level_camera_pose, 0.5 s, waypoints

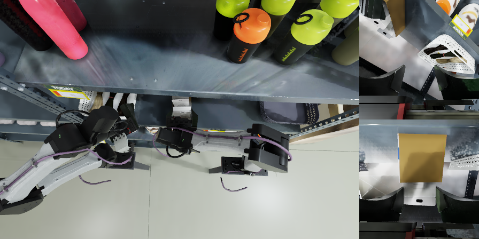R 10 719 276, 0 62 78, -100 -1 1, 78. L -218 638 242, 34 77 54, -81 53 -25, 87. Camera 831, 0 95 31, 100 0 0
R503680319500562578400499501078 L446659311534577554419553475087

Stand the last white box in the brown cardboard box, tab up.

R503680319499562578400499500087 L445659311534577554419553475087
